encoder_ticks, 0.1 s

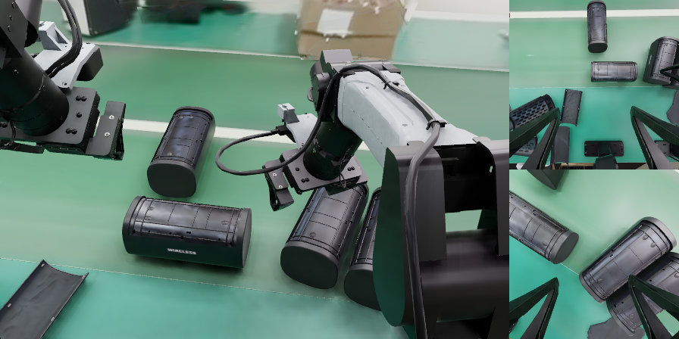R joints 14 105 93 -61 -11 -17, 390 -51 155, 23 26 -94, 55 -83 -9, 98. L joints 13 76 97 -83 5 11, 273 225 307, 48 1 -88, 1 -100 -1, 98. Camera -138 -52 647, 76 11 -64, 14 -99 0
2209,3239,3105,1352,1921,1851,98,2191,2913,3151,1102,2108,2170,98

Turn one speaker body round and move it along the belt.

2139,3189,3050,1361,1954,1966,98,2191,2913,3151,1102,2108,2170,98
